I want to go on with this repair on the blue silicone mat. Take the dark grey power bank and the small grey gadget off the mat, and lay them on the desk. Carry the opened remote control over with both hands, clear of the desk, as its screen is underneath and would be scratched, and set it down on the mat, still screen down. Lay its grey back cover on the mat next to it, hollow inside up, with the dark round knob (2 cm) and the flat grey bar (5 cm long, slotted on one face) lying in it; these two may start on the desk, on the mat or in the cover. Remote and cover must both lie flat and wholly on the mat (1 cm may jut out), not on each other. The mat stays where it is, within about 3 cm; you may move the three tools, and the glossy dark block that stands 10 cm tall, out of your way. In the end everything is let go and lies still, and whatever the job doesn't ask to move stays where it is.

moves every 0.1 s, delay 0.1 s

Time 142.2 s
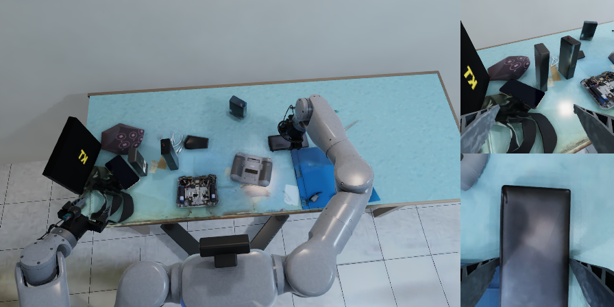C568 R557804383483598498488500599072e585716313 L392756311524558578595503469083e407715189

R489480504500503500490
R480477509501506500490
R460484513501510501490
R448491515501513501490
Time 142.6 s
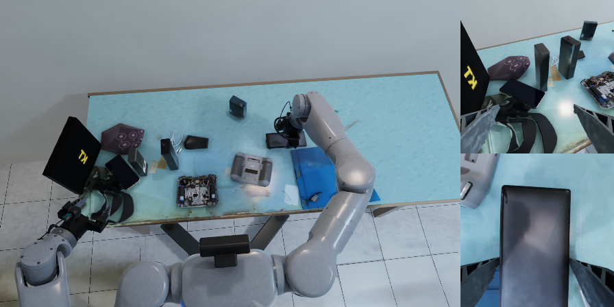C568 R550798384483599499499501600072e583715315 L392756311524558578595503469083e407715189

R450501513501511501490
R459507510501508500490
R477513506501504500490
R488515504
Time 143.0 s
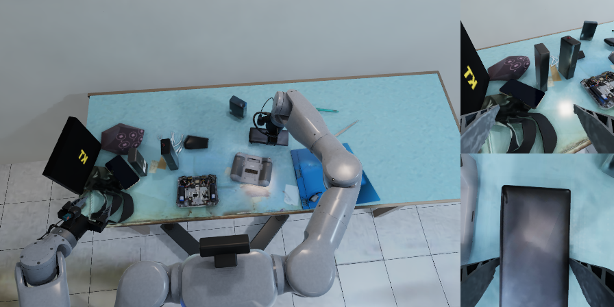C568 R534800387483599502512500599072e577717318 L392756311524558578595503469083e407715189

R497512502
R497507502
R498502502
R498500502
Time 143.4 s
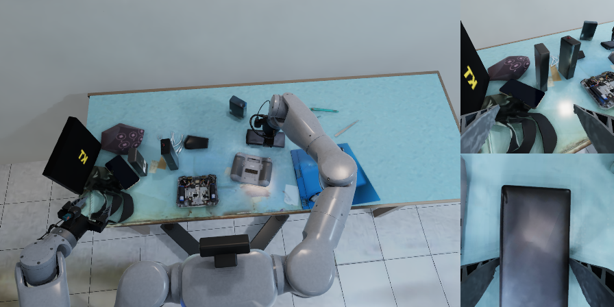C568 R534804388483598502512500599072e575719319 L392756311524558578595503469083e407715189

hold
hold
R499500501500500500514
R499500501500500500511
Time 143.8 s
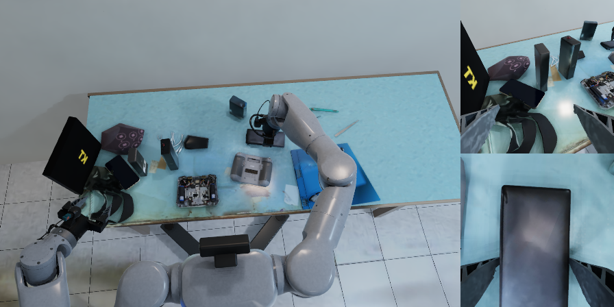C568 R534804388483598502512500599072e575719319 L392756311524558578595503469083e407715189

R499500500500500500509
hold
hold
hold
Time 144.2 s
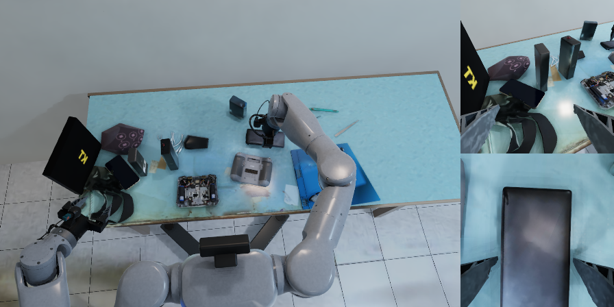C568 R534804388483598502512500599081e575718319 L392756311524558578595503469083e407715189

hold
R501493501
R501486500
R511479494500500499466
R522477489500500498466
R539483480500500497478
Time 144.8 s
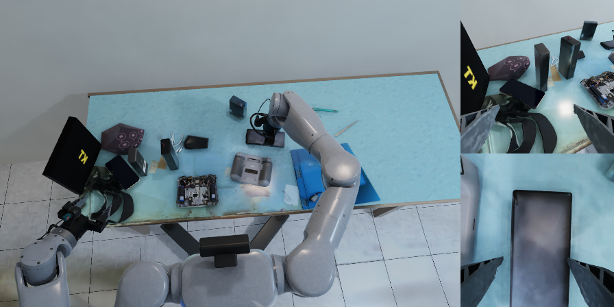C568 R537798385484599501511500599052e580715316 L392756311524558578595503469083e407715189

R549490472500500496495
R551496460499501495500
R547497453499500495500
R539497447500500496500
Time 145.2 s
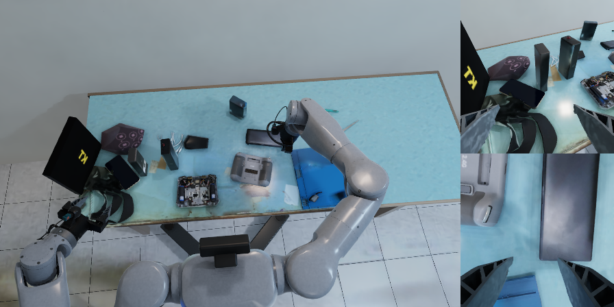C568 R555796371491600501510500600048e595711304 L392756311524558578595503469083e407715189

R534497444500500496500
R529498441500500497500
R525498440499500497500
R523498439499501497500
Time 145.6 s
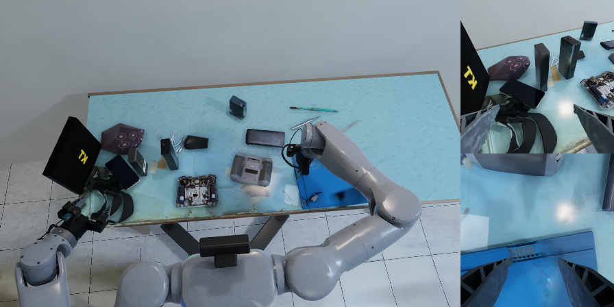C568 R568795348497600500509500600048e609711285 L392756311524558578595503469083e407715189

R521498440500501498500
R518501448
R515503456500501499500
R510506472
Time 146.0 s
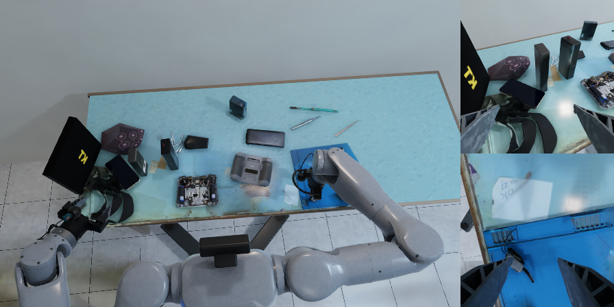C568 R577796328500600500509500600048e616713266 L392756311524558578595503469083e407715189

R505508484
R503506493
R502502497
hold
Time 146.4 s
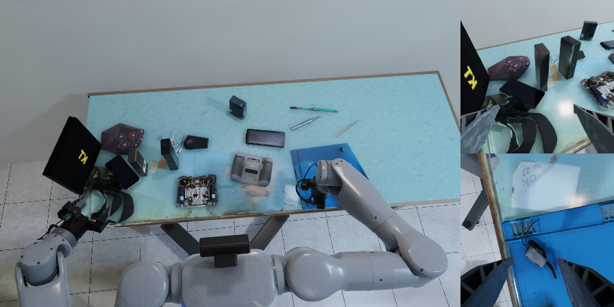C568 R578798324500600500510500600048e616715260 L392756311524558578595503469083e407715189

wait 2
R501503500500503500500
R501507499500507500500
R501514498500506500500
R501518498
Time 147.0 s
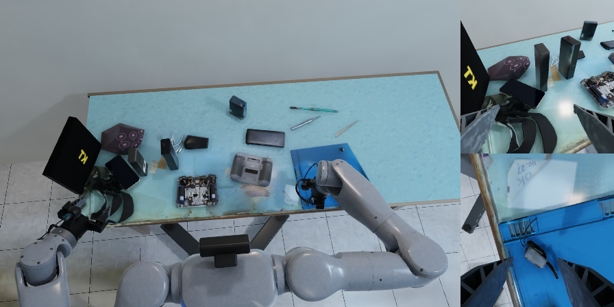C568 R578800324500600501516499599048e616715260 L392756311524558578595503469083e407715189

R500514498
R499509498
R499505500500500500495
R500502500500500500495
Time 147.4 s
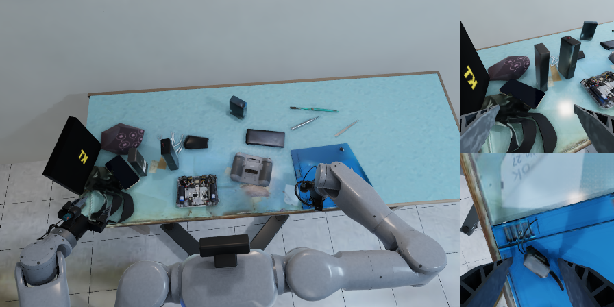C568 R578805323500600501516499599046e616715261 L392756311524558578595503469083e407715189

R500500500500500500492
R500500500500500500492
R500500500500500500492
R500500500500500500492
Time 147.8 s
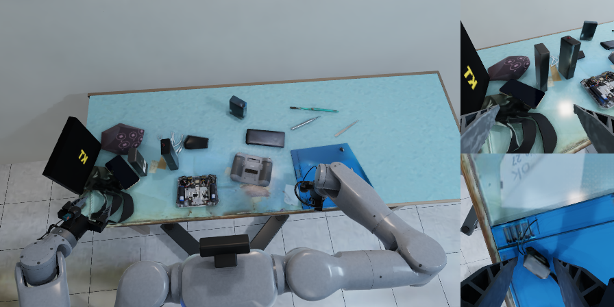C568 R578805323500600501516499599035e616715261 L392756311524558578595503469083e407715189

R500500500500500500492
R500500500500500500492
R500500500500500500492
R500500500500500500492
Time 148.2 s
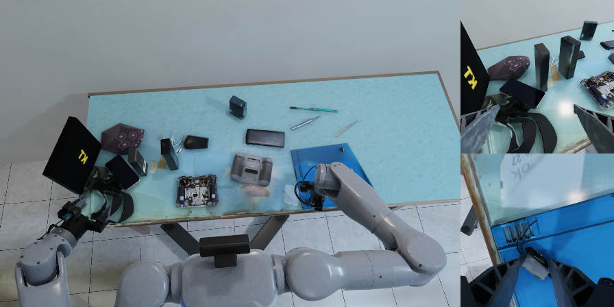C568 R578805323500600501516499599027e616715261 L392756311524558578595503469083e407715189

R500500500500500500495
R500500500500500500495
R500500500500500500506
hold
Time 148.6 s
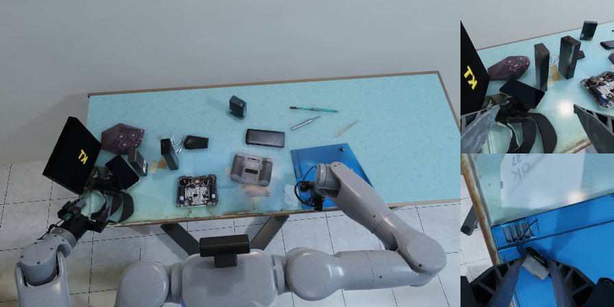C568 R578805323500600501516499599027e616715261 L392756311524558578595503469083e407715189

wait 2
R500498500
R500495500
R498488501
R497483502
R489484506501495500500
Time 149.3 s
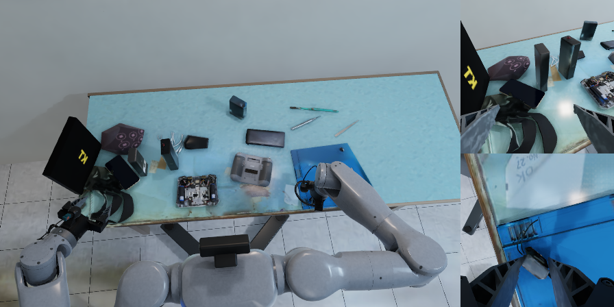C568 R578801323500600500516500599027e616714261 L392756311524558578595503469083e407715189

R482486508501489500500
R467492512500480500500
R457496516500474500500
R451499517500471500500
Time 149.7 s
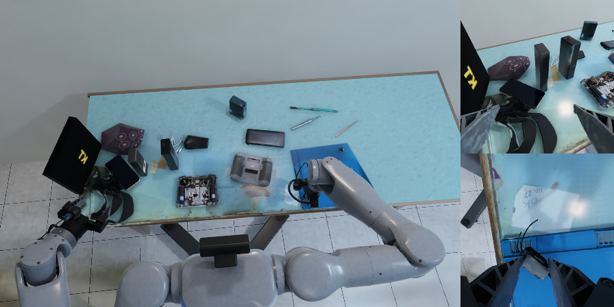C568 R566797327500600500492500600027e614713270 L392756311524558578595503469083e407715189

R451501516500471500500
R461506512500477500500
R471511509500483500500
R484515504500491500500
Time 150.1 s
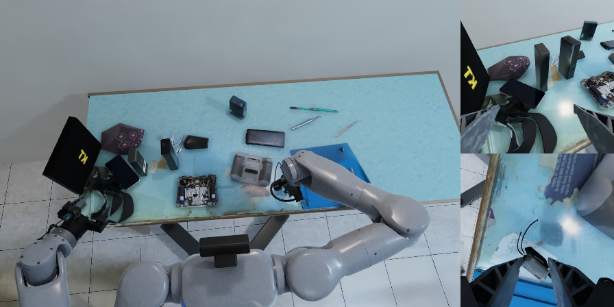C568 R551799331499600500461500592027e609711285 L392756311524558578595503469083e407715189

R492517501
R498514500
R499510500
R500505500
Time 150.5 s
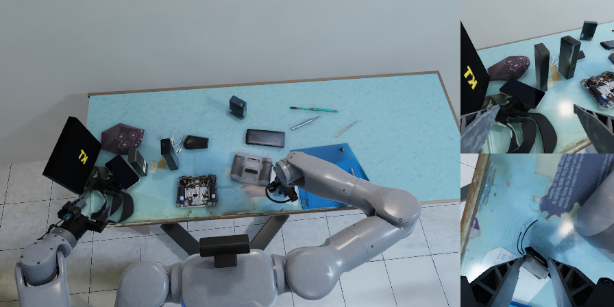C568 R549805332499600500458499591027e607711290 L392756311524558578595503469083e407715189

hold
hold
hold
R500500500500500500521 L507502502500502501460
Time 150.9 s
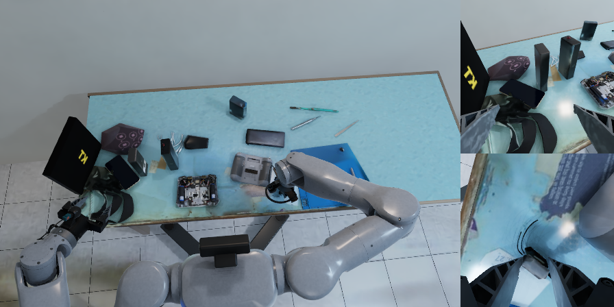C568 R549805331499600500458500591027e607711290 L392756311524558578595503469083e406715189

R500500500500500500521 L514504505499504501460
R500496500500500500514 L530507510498508502460
R500491500 L541511513498511504460
R498481501 L555514517497515504463
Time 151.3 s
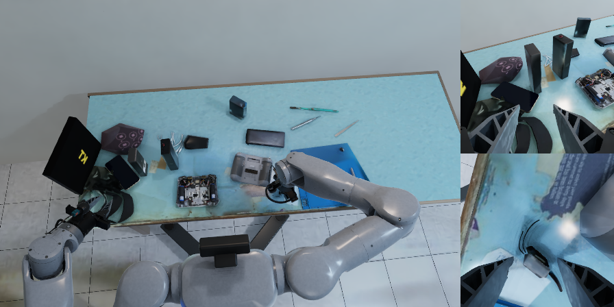C568 R549804331500600500458500591047e607711289 L402758315529560575592506460021e401715193

R495474503 L562517520496516504479
R492477505504501502530 L566517522496518505500
R490483506506502504530 L568517521497519505500
R489489505508504506518 L568517521497519506500
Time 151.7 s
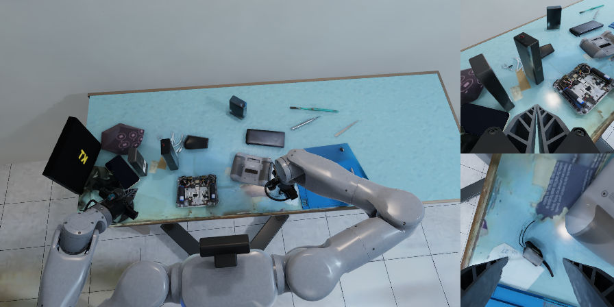C568 R546796332497600503459496591074e609710287 L426765325540566564580509441000e389715209

R489492506511505507500 L568517521496520506500
R488495504513505509500 L567516521496521506500
R488497503514506510500 L566517522496521506500
R487498502515507511500 L565517523496522506500
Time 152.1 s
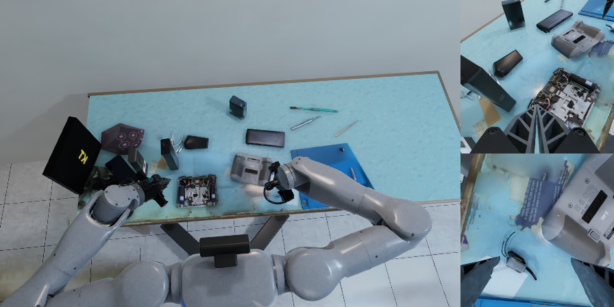C568 R541793335485596523468474591076e612712279 L452772335549573547560511421000e379713241

R485499502516507511500 L565517524496522507500
R482501501517508512500 L564517524496523508500
R480503500517508512500 L564518524495524508500
R478504499516507512500 L563518526495526509500
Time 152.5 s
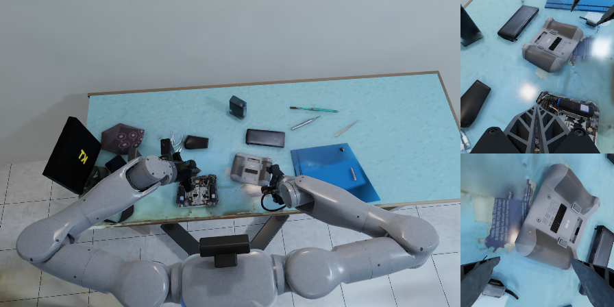C568 R533792339473582550485445582076e614715272 L477779346553581525530509405000e386711279

R475505499515507512500 L563517528496527509500
R474507498514506511500 L562517530496525508500
R472508498513505510500 L561518530496523508500
R475509497510504509500 L560518531497519507500
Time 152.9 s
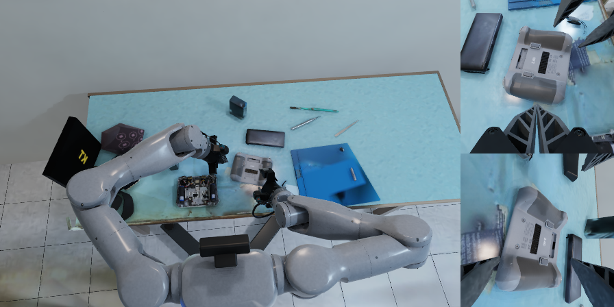C568 R523792341466562571505426567076e613719275 L501786358548588499493503400000e413710308

R477509497508502507500 L560519530498516506500
R483508497505502505500 L553520526499509504500
R488506497503501503500 L546519522
R494503498 L528518514
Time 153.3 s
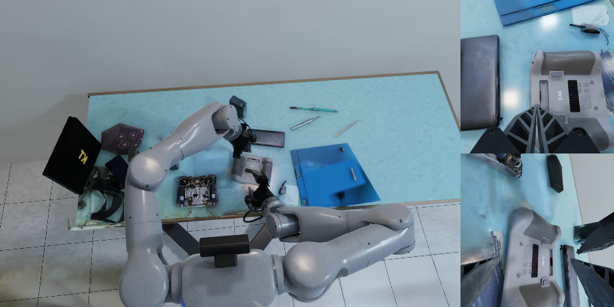C568 R517794341464552578513420559076e610724282 L521793370543590491478501402000e443714318

R497501499 L516517507
L505510502
L502504500
hold
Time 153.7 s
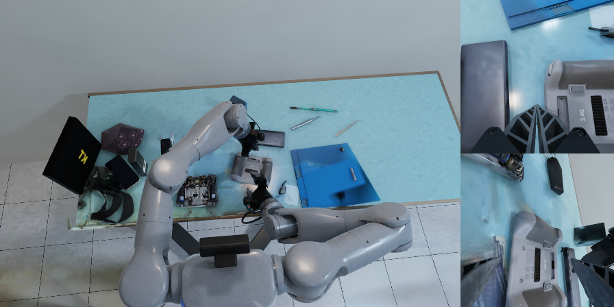C568 R516794340464552578513420559076e609725284 L525797372543590491479501402000e453718318

hold
hold
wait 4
R501504502 L500505499
R501508505 L501510499
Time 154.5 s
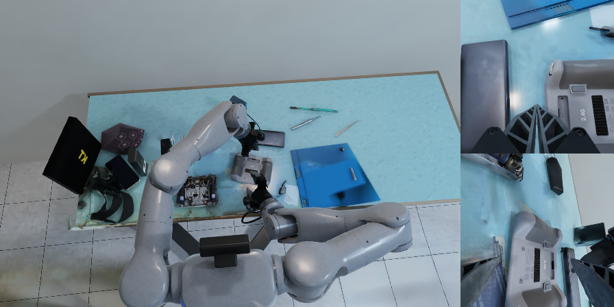C568 R516794341464552578513420559076e609725284 L525797371543590491478501402000e453719318

R502509506 L500514498
R502507507 L500516498
R502504509 L499515497
R503502510 L499512497
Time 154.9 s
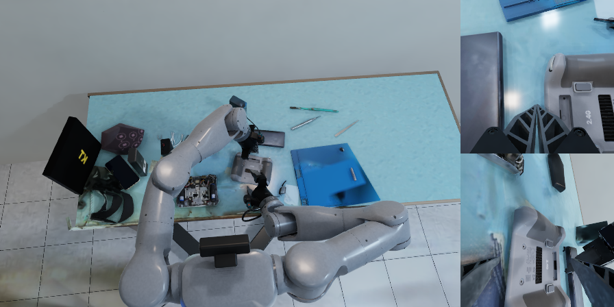C568 R517797343464552578513420559076e608726285 L525803371543590491479501402000e454721318

R503500511 L500507498
R503499512 L499504499
R502499507501500500490
R500499501502500500490
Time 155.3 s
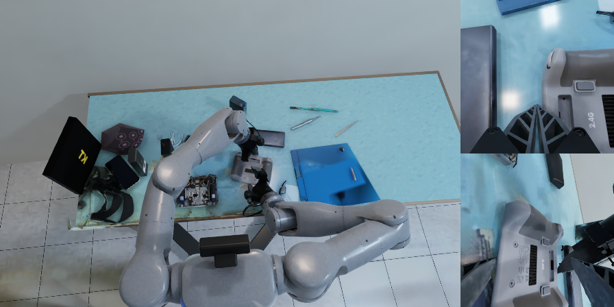C568 R517797347464552578513420559073e608725285 L525805370543590491478501402000e454722318

R500497499503500499483
R500497498503500499488
R500495498504500499483
R500495498503500499488
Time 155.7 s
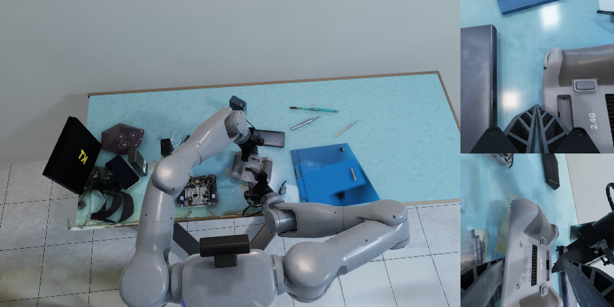C568 R517795347465548580513417555053e608726285 L525805370543590491478501402000e453722318

R500495499503500499483
R500494500504500499488
R500495500504499499483
R500495500503499499488
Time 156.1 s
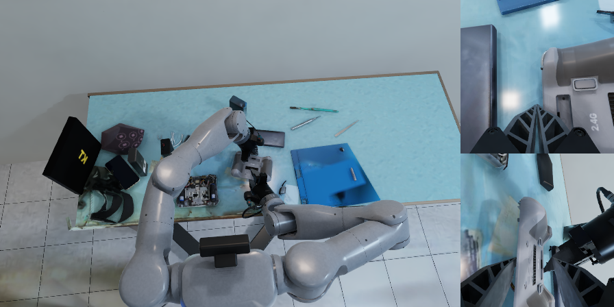C568 R517793347465544583512414550032e608726285 L525805370543590491478501402000e453722318

R501496501503500499483
R502495502503500499488
R501498500502500499479
R501499500502500499484
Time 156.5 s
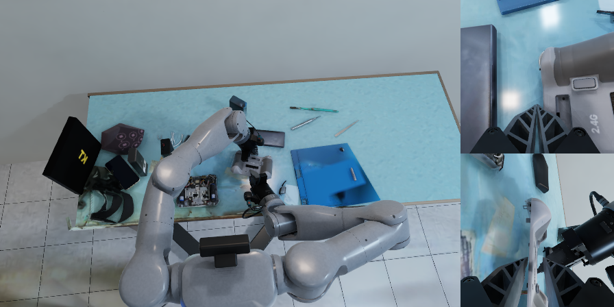C568 R517791347465541584511412547005e608726285 L525805370543590491478501402000e453722318

R500500499502500500495
R500500500501500500495
R500501500500500500495
hold
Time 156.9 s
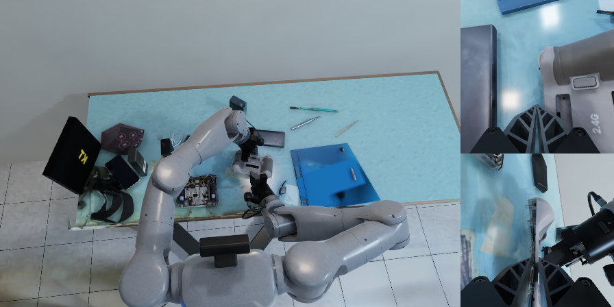C568 R517791347465540585511412546005e608726285 L525805370543590491478501402000e453722318

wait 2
R501498499 L499493502
R502497498 L499485504
R507494498500501504495 L494468509
R512492497499501508495 L489455511
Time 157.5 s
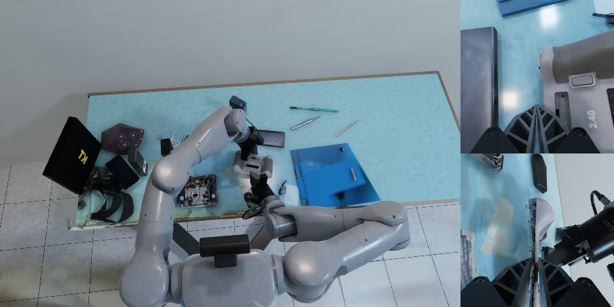C568 R518790346464540585513412547005e610725282 L524800370542590490478499402000e449719318

R525484501498503513495 L470451507501497498500
R536478505497504518495 L455453500501495497500
R546470509496507522495 L443466486501493496500
R552467511495508524495 L442477474501493495500
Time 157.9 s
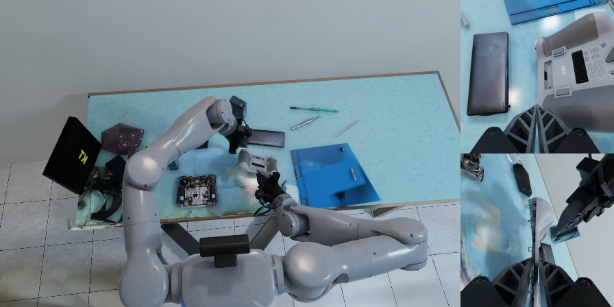C568 R528782347457536583537423552005e615718266 L508784369546589494484501401000e430710315

R550467507495510525495 L444490459499494496500
R550472503494512525495 L448496455500493496500
R543480496493513525495 L450502452500494496500
R540485493493514525495 L449505452499494496500
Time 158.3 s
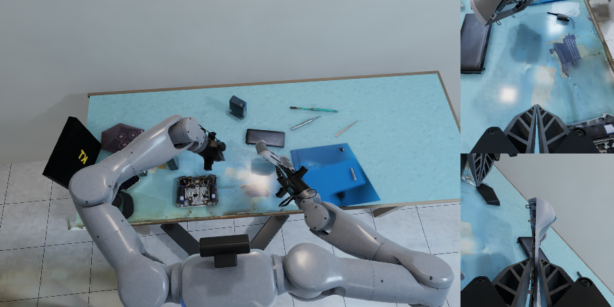C568 R544771349456529585569450552005e616711245 L487783350551586497493501400000e401707300

R535492489494514526495 L446509455499493497500
R533497486495515526495 L444511458500492497500
R532502483495515527495 L440513469500493496500
R532503482495515529495 L437515478500494497500
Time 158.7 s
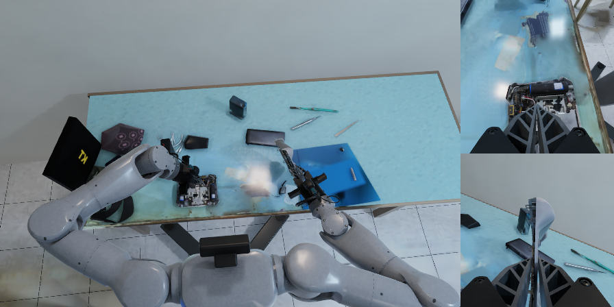C568 R557769344464521591591488539005e613708233 L466787332555584501501500400000e384710277

R532504483497515529495 L441516493500495499500
R531503483499515529495 L449515502500497499500
R529505484500514528495 L463511509
R528505485501513527495 L475508508
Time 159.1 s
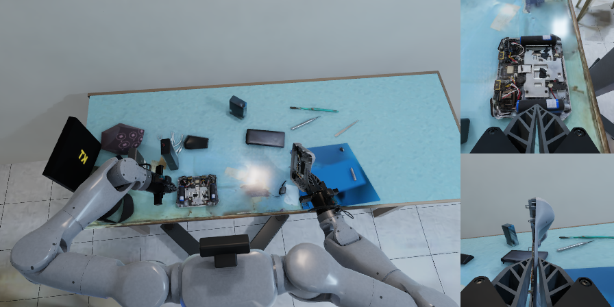C568 R570769338477512597593531519005e611708227 L445793330556583503505500400000e378712263

R526506486502513526495e493514484 L489504505
R524507486503513525495e490521478 L495502503
R523507487505514525495 L499500502
R522510487505515525495
